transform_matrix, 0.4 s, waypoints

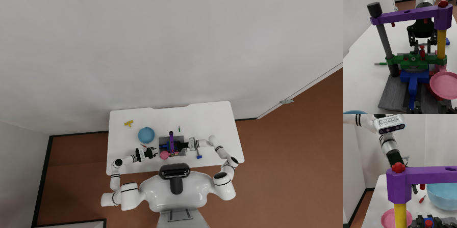R 267 -7 137, 1 93 -36, 100 -2 0, 24. L 251 142 116, 27 -73 -62, -96 -20 -18, 34. Camera 74 11 1396, 36 -2 -93, -10 -100 -1
right matrix: 0.008 1.000 0.015 0.267 0.364 -0.017 0.931 -0.007 0.931 -0.002 -0.365 0.137; gripper: 0.024
left matrix: -0.003 -0.963 0.270 0.251 -0.647 -0.204 -0.735 0.142 0.762 -0.177 -0.622 0.116; gripper: 0.034

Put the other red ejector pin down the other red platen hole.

right matrix: 0.011 1.000 0.017 0.267 0.365 -0.020 0.931 -0.047 0.931 -0.004 -0.365 0.152
left matrix: -0.222 -0.921 0.319 0.261 -0.831 0.009 -0.556 0.162 0.509 -0.389 -0.768 0.124; gripper: 0.035
